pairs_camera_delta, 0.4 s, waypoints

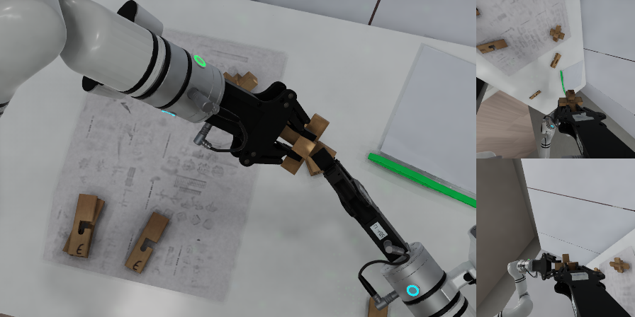R 98 0 706, -62 -79 3, 18 -11 98, 19. L 64 -18 672, 69 31 66, 54 -82 -19, 19. Camera 949, 0 -29 -96

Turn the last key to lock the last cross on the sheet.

R: position x=+0 y=+0 z=-3 rotation rx=-3.0 ry=-2.2 rz=+0.1 grip=-19 | L: position x=-2 y=+5 z=+0 rotation rx=+3.3 ry=+2.4 rz=-0.3 grip=-19
